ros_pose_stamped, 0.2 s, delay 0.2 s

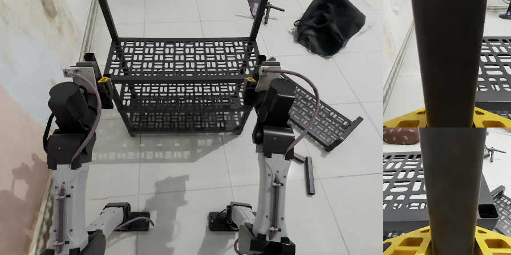R 347 -240 446, 97 1 -24, 1 -100 0, 22. L 323 226 466, 98 2 -19, 2 -100 -1, 22. Camera -117 -35 940, 51 -1 -86, 0 -100 2
right_pose: {position: {x: 0.3468, y: -0.2401, z: 0.4457}, orientation: {x: -0.786, y: -0.005, z: -0.618, w: 0.004}}
right_gripper: {position: 0.0223}
left_pose: {position: {x: 0.3232, y: 0.2264, z: 0.4659}, orientation: {x: -0.771, y: -0.006, z: -0.637, w: 0.011}}
left_gripper: {position: 0.0222}

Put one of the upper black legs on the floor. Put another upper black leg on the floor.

right_pose: {position: {x: 0.3370, y: -0.2341, z: 0.3924}, orientation: {x: -0.835, y: -0.011, z: -0.551, w: -0.005}}
right_gripper: {position: 0.0188}
left_pose: {position: {x: 0.3182, y: 0.2224, z: 0.4072}, orientation: {x: -0.827, y: -0.005, z: -0.563, w: 0.011}}
left_gripper: {position: 0.0182}
